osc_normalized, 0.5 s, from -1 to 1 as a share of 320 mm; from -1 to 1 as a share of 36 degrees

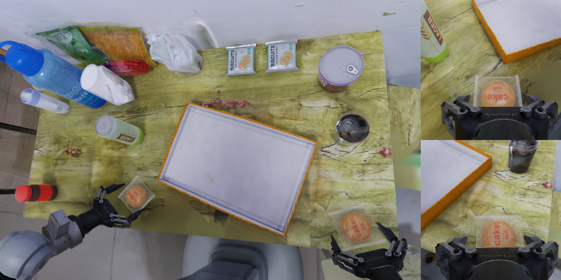R 220 -362 29, 54 19 -82, 33 -94 0, 102. L 262 235 31, 43 -38 -82, -66 -75 0, 102. Camera 310 -203 719, 17 28 -94, 5 -96 -28

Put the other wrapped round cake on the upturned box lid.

[0.018, 0.007, -0.023, -0.005, 0.001, 0.000, -0.90, 0.012, -0.010, -0.023, -0.008, 0.009, 0.010, -0.88]
